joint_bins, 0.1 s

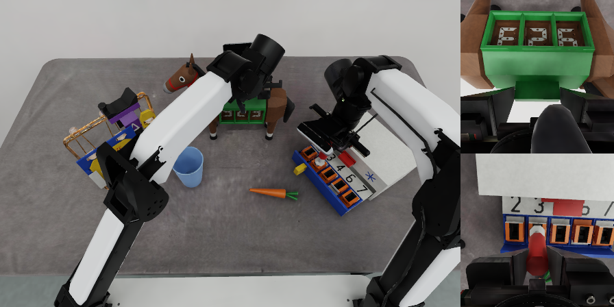R joints 9 110 95 -75 1 -114, 361 -245 124, 1 -1 -100, -83 -56 0, 22. L joints -42 139 146 -60 -28 -32, 496 -30 198, 69 -1 -72, 0 100 -1, 58. Camera -5 8 695, 52 -1 -85, -1 -100 0

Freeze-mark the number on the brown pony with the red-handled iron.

128 128 128 128 128 128 1 128 126 122 132 128 129 230
